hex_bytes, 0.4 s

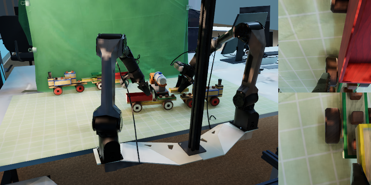R 206 398 1092, -50 86 -7, -17 -3 98, 31. L 33 399 1057, 48 87 7, -17 1 99, 72. Camera 499, 0 36 93, 100 0 0

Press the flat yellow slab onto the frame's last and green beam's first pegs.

8027FE7FE8088027FFCE7800800800800800800441
